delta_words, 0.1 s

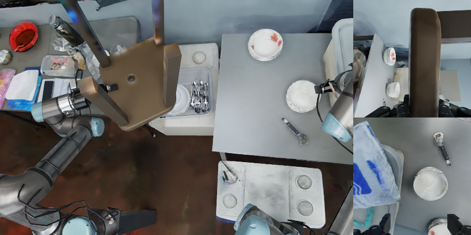R 356 979 369, 6 93 35, -98 12 -15, 87. L -429 962 404, 95 15 29, 15 -99 1, 37. Camera 1313, -19 94 27, 98 19 0

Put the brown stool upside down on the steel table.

R right 0 open 1 L right 93 down 58 away 60 cw 5 tipright 2 close 37
